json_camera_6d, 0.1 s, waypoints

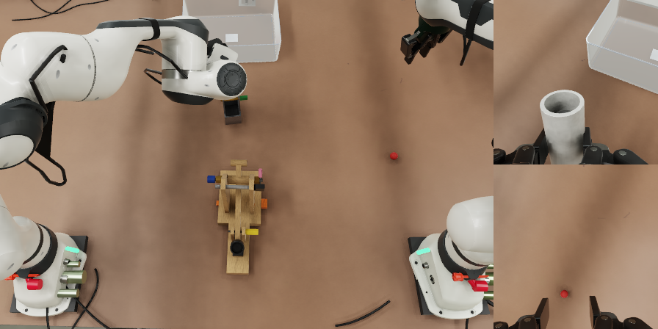R 428 -274 1029, 2 42 91, 90 -40 17, 44. L -131 -243 1181, -28 -15 95, 88 -44 18, 36. Camera 1154, -1 -42 -91
{"right": {"position": [0.428, -0.274, 1.029], "rotation": [-0.432, -0.816, 0.385, 0.902, -0.399, 0.168], "gripper": 0.044}, "left": {"position": [-0.131, -0.243, 1.181], "rotation": [-0.388, -0.885, -0.258, 0.879, -0.440, 0.185], "gripper": 0.036}}

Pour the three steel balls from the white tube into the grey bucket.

{"right": {"position": [0.429, -0.274, 1.029], "rotation": [-0.433, -0.814, 0.388, 0.901, -0.399, 0.169], "gripper": 0.044}, "left": {"position": [-0.082, -0.208, 1.170], "rotation": [-0.330, -0.921, -0.206, 0.917, -0.364, 0.162], "gripper": 0.000}}
